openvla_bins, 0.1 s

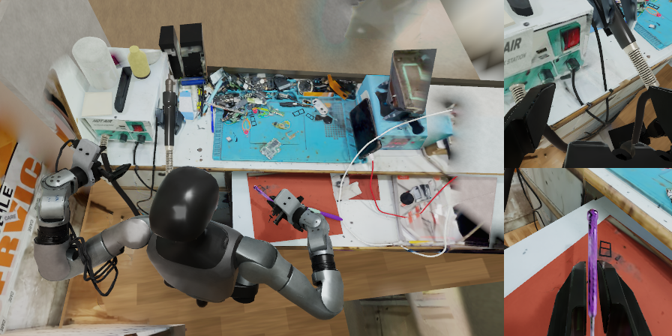R 58 97 985, -67 -33 67, 63 -73 27, 8. L -362 -27 873, 46 -43 78, 83 53 -20, 82. Camera 1021, 0 -33 -94

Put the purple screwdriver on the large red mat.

130 133 131 127 128 125 12 128 128 128 128 128 128 255
